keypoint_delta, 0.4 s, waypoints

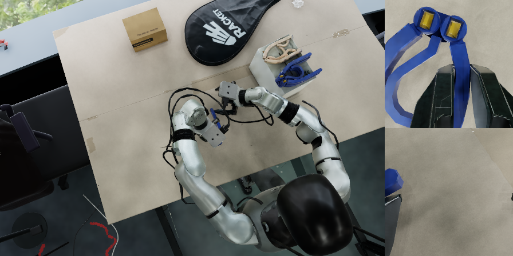R 89 902 265, -75 66 9, 14 3 99, 76. L 54 876 124, 29 90 -33, -74 -1 -67, 10. Camera 942, 0 98 18, 100 0 0

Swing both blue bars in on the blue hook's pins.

R493497500500499506498495498 L499500501506501508492500494
